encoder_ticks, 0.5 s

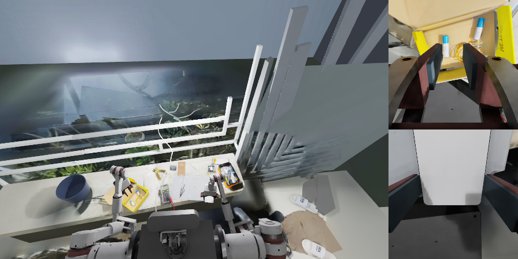R joints 120 -92 -103 -95 5 123 23, 394 -200 7, 1 -1 -100, -13 -99 0, 67. L joints -111 -92 104 -123 -4 143 -60, 421 377 131, 0 0 -100, 67 -74 0, 24. Camera -122 -50 1315, 69 -5 -72, -6 -100 0
3410,998,874,973,2101,3451,2305,67,786,996,3230,652,1997,3679,1369,24

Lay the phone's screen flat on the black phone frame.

3370,1003,870,916,2101,3468,2307,54,786,996,3230,652,1997,3679,1369,25
